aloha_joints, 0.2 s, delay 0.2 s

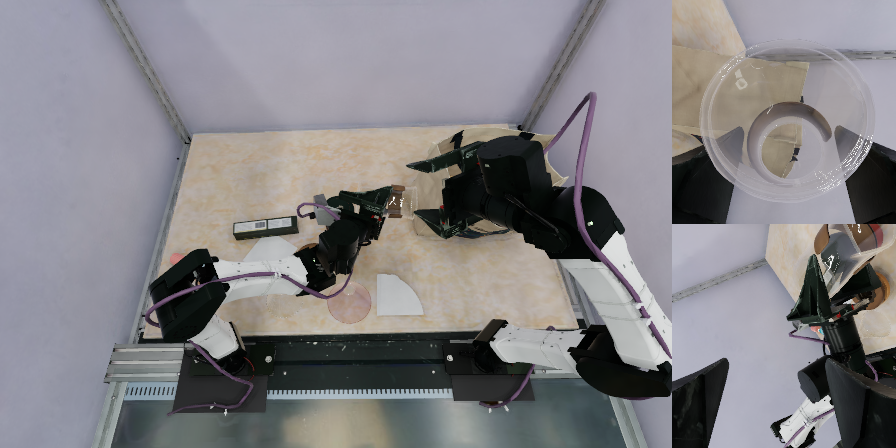R joints 43 64 98 -68 11 103, 213 -111 412, 71 42 -56, -54 -19 -82, 87. L joints -61 89 48 37 -40 -90, 299 -62 246, 93 -36 -7, 5 -6 100, 80. Camera -172 16 942, 51 4 -86, 0 -100 -4
[-1.071, 1.558, 0.834, 0.651, -0.699, -1.566, 0.92, 0.753, 1.117, 1.715, -1.190, 0.191, 1.791, 1.00]

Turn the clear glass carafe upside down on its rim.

[-1.050, 1.599, 0.968, 0.482, -0.719, -1.277, 0.45, 0.805, 1.189, 1.832, -1.362, 0.258, 1.815, 1.00]
